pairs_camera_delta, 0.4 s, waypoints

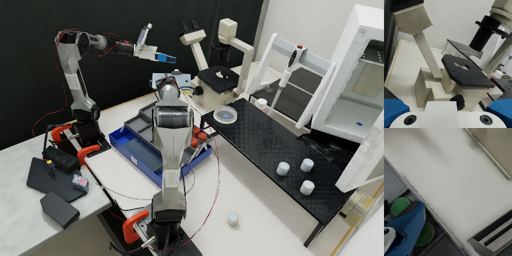R -87 -65 1158, -5 19 98, 100 0 5, 39. L -82 -323 1290, 96 5 28, 26 29 -92, 59. Camera 849, 7 -74 -67

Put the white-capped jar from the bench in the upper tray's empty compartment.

R: position x=+35 y=+1 z=-60 rotation rx=+2.0 ry=+3.1 rz=+6.2 | L: position x=+0 y=+0 z=+0 rotation rx=+0.0 ry=+0.0 rz=-0.1 grip=+1
